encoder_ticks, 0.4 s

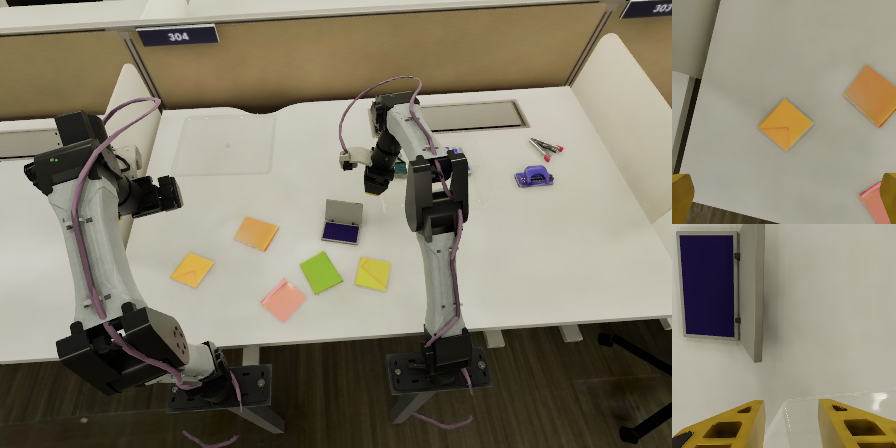R joints 7 134 122 -82 -16 -73, 434 -134 98, -8 26 -96, 98 -17 -13, 27. L joints 20 79 92 -79 2 6, 277 323 284, 40 10 -91, 24 -97 -1, 94. Camera -166 -19 870, 54 -2 -84, -7 -100 -2
2124,3567,3441,1117,1868,1221,27,2275,2949,3099,1147,2073,2111,94

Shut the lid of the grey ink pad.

2204,3634,3543,1070,1836,1356,23,2275,2949,3099,1147,2073,2111,94
